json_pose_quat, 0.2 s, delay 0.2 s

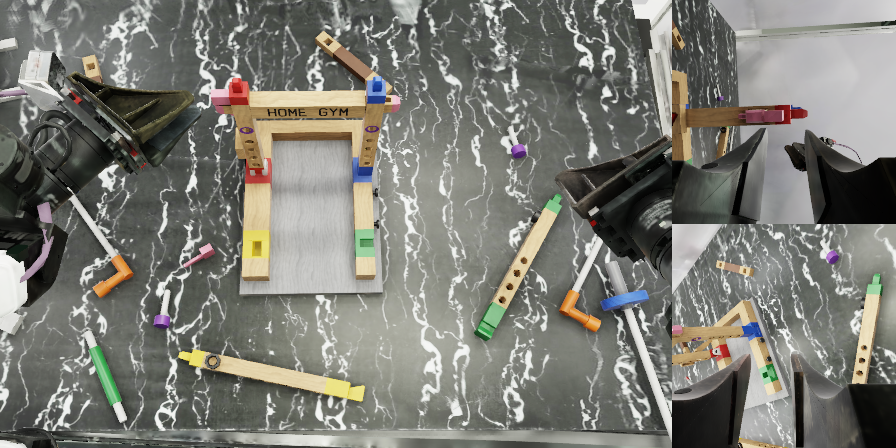R 320 -283 243, 83 10 -56, -32 -73 -61, 31. L 393 147 246, 78 -62 0, -2 -2 100, 26. Camera 61 -27 803, 34 0 -94, 4 -100 2
{"right": {"position": [0.320, -0.283, 0.243], "rotation": [0.212, -0.828, 0.303, -0.421], "gripper": 0.031}, "left": {"position": [0.393, 0.147, 0.246], "rotation": [0.633, 0.641, 0.297, 0.316], "gripper": 0.026}}

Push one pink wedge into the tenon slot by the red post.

{"right": {"rotation": [0.211, -0.828, 0.303, -0.422], "gripper": 0.030}, "left": {"position": [0.388, 0.160, 0.277], "rotation": [0.527, 0.691, 0.400, 0.291]}}
